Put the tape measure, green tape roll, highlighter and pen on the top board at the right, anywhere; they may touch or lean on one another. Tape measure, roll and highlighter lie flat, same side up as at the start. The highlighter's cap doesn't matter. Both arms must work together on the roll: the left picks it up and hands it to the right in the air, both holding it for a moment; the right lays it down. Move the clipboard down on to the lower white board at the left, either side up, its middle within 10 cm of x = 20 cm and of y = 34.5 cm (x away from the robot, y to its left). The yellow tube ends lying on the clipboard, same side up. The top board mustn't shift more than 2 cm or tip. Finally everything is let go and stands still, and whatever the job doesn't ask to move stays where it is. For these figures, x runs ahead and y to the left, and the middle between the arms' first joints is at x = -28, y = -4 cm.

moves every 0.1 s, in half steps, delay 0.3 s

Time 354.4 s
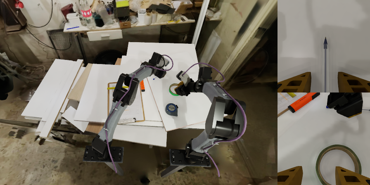C556 R559684383444567549565498576035 L544703430549572548570499429029

L469418515499494490500
L460400520497492486500
L464400522500492484500
L452404523498490476500
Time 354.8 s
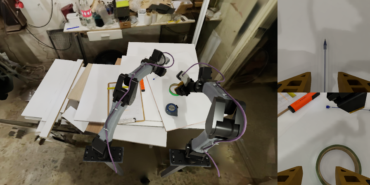C556 R559684383444567549565498576035 L543698429548575546571498429029

L443420514491488473500
L435408515491486467500
L449402511495488470500
L445396510499488466500
